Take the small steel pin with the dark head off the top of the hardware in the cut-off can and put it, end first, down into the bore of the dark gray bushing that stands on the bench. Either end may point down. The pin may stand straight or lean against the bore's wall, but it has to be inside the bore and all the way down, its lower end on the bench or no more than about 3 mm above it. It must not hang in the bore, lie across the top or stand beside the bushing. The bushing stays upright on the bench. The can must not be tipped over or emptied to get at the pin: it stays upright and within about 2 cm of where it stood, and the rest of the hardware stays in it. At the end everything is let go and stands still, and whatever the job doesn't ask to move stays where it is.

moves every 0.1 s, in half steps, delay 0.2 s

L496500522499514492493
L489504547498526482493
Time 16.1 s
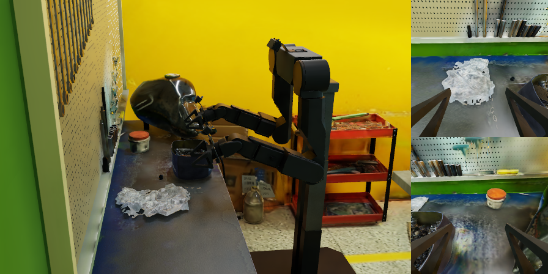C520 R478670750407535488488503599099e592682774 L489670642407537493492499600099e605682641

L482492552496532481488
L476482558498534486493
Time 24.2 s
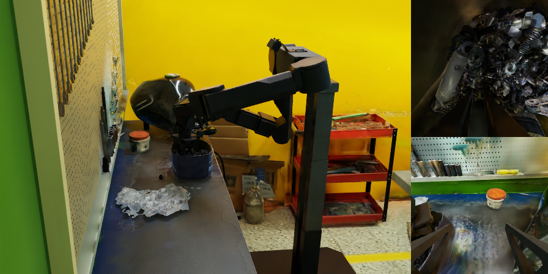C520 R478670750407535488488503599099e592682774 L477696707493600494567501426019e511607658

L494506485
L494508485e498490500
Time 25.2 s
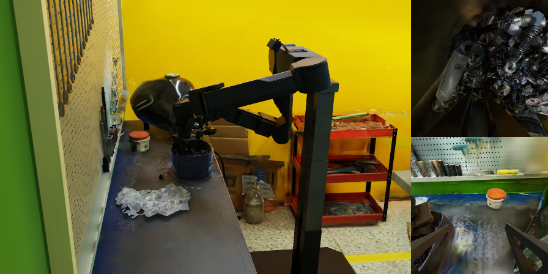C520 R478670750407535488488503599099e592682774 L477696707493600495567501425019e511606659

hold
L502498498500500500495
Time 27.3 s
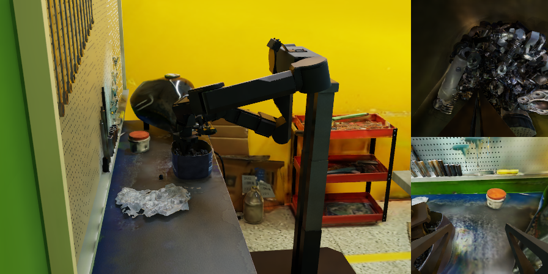C520 R478670750407535488488503599099e592682774 L479694708497600496568499427002e511605658

L490452477518472486500
L488462477520472486500
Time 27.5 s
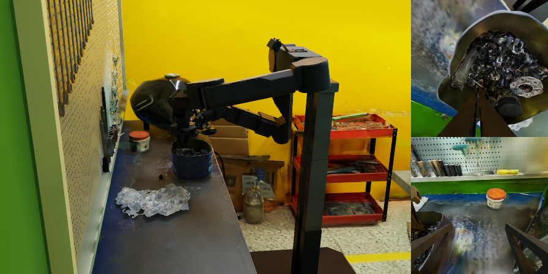C520 R478670750407535488488503599099e592682774 L478682709502600503575501434002e510600654

L483470470520470486500e505478456
L474476461519470490500e505480452
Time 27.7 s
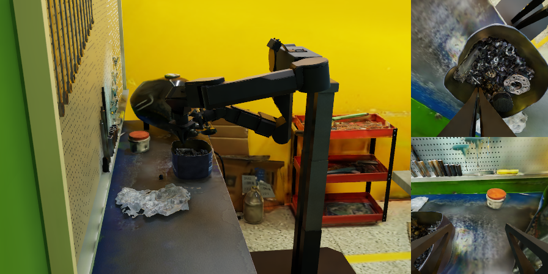C520 R478670750407535488488503599099e592682774 L479677708508599511581500441002e510598649

L473486451517470492500
L479496449519470490500
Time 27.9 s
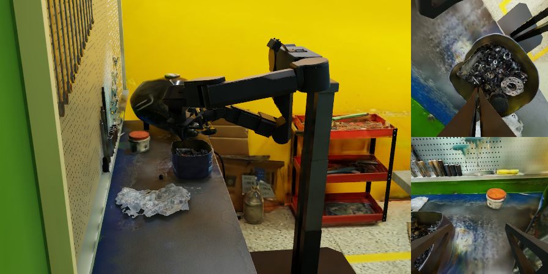C520 R478670750407535488488503599099e592682774 L477673707511597521586501449002e511596645

L480504447521470488500
L481510452523470488500
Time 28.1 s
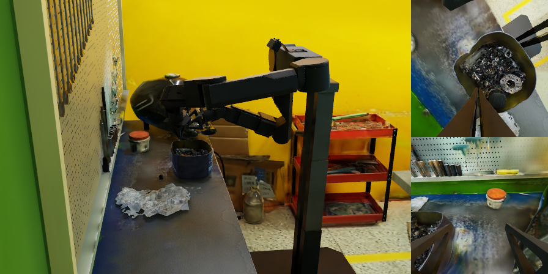C520 R478670750407535488488503599099e592682774 L475671703512595529591502458002e512595640

L483522450525470489500
L488528446525470489500
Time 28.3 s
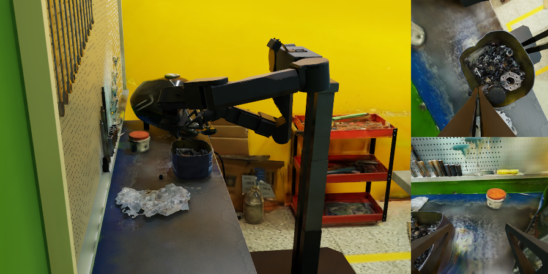C520 R478670750407535488488503599099e592682774 L472668699511592538594503467002e513595634

L484532444523468490500
L484532444525470493500
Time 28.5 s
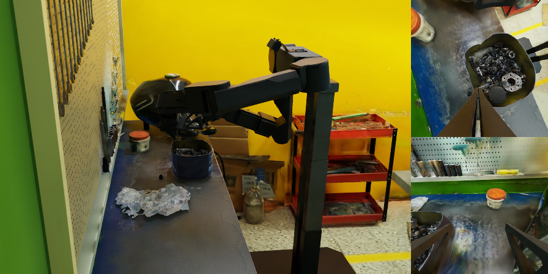C520 R478670750407535488488503599099e592682774 L470668696510588546597503474002e514597630

L486538448525470493500
L486548446523470494500
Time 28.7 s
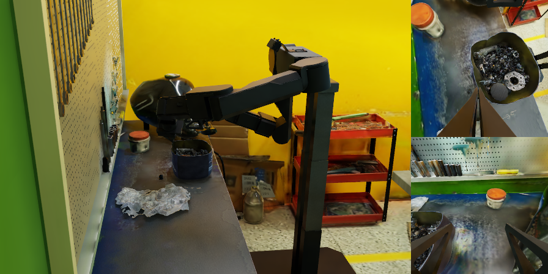C520 R478670750407535488488503599099e592682774 L468669691506584554599503485002e517600624

L488554448523470496500
L491558451523470496500
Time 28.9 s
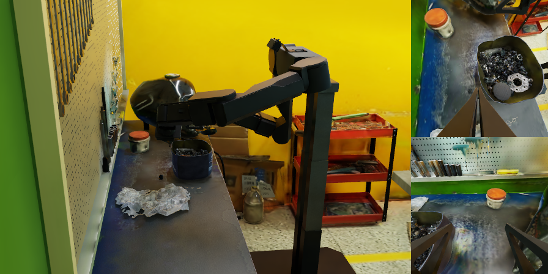C520 R478670750407535488488503599099e592682774 L465669688501577564600503495002e519603619

L497562457522472498500
L498564462522472500500
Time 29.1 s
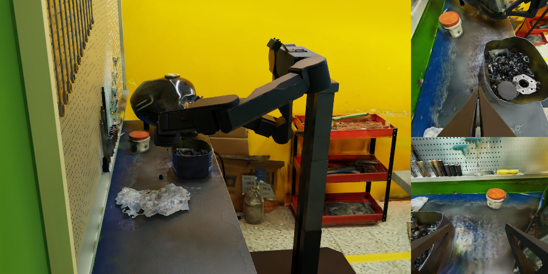C520 R478670750407535488488503599099e592682774 L462672683492569572600503508002e523608615

L503566468524472501500
L509566475522474500500
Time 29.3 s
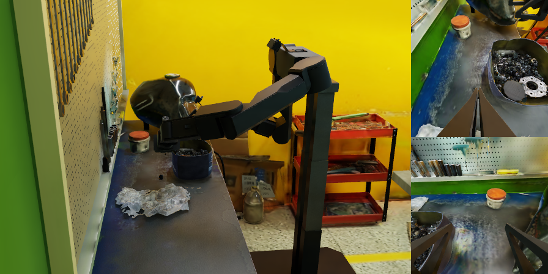C520 R478670750407535488488503599099e592682774 L460676680484561577598503519002e526613611

L514568483520476500500
L517562492518478502500e542568486
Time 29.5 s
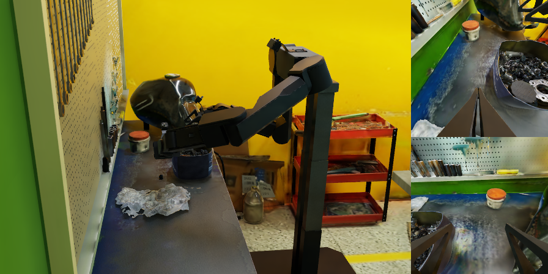C520 R478670750407535488488503599099e592682774 L458679677474553581596503529002e529618609

L520550498512486501500e535556492
L522544500510492499500
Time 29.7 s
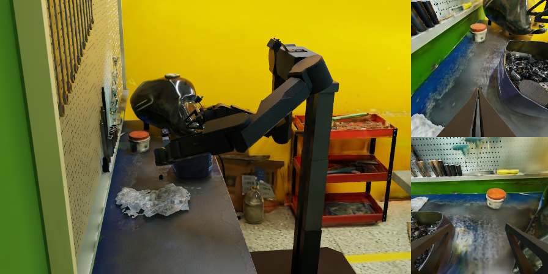C520 R478670750407535488488503599099e592682774 L457683676467547582593502537002e531622608

L514536498504496500500
L512536497502496500500
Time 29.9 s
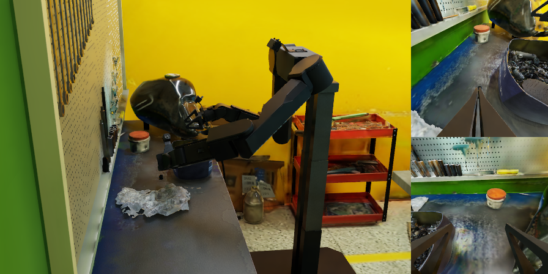C520 R478670750407535488488503599099e592682774 L458687676461542582590501543002e535628607

L514540500502496498500
L517546496500496496500
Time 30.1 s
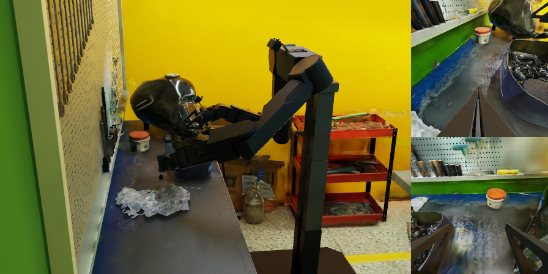C520 R478670750407535488488503599099e592682774 L458687676459539582590502544002e535629607

L514546500500496496500
L514542504502496498500
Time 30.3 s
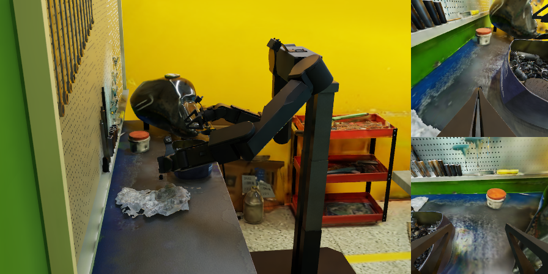C520 R478670750407535488488503599099e592682774 L458689675457537582589502546002e536630607

L515536506
L517532506
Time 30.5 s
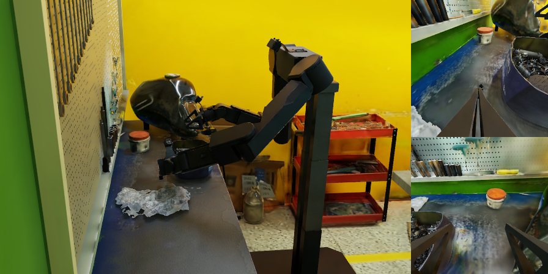C520 R478670750407535488488503599099e592682774 L457690675455536582588502547002e536631607

L514526504
L514524504
